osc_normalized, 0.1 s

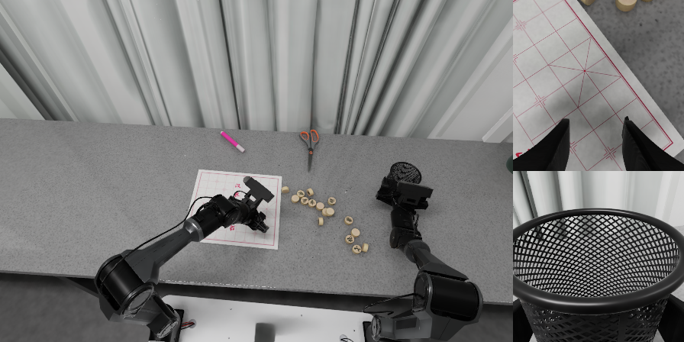R 415 -383 97, 95 -17 -25, -18 -98 -1, 84. L 289 66 77, 39 -32 -86, -64 -77 0, 37. Camera -116 43 905, 56 3 -82, 6 -100 0

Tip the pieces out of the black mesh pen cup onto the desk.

[0.000, -0.001, -0.003, -0.001, 0.001, 0.006, -0.19, 0.000, 0.000, 0.000, 0.001, 0.005, 0.002, 0.28]
